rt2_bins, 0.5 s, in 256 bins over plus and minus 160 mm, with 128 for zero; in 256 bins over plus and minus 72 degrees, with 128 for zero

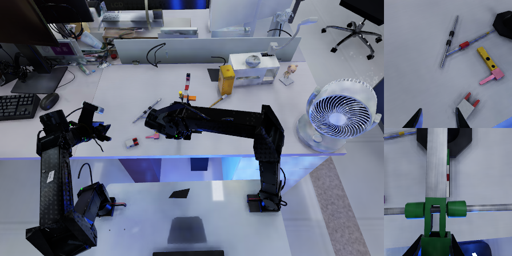R 244 16 133, 50 -6 -86, -12 -99 0, 22. L 253 295 179, 71 -35 -61, -44 -90 0, 28. Camera -195 -25 835, 54 0 -84, -3 -100 -1

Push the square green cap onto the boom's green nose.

0 131 128 128 128 128 128 255 128 128 128 128 128 128 171
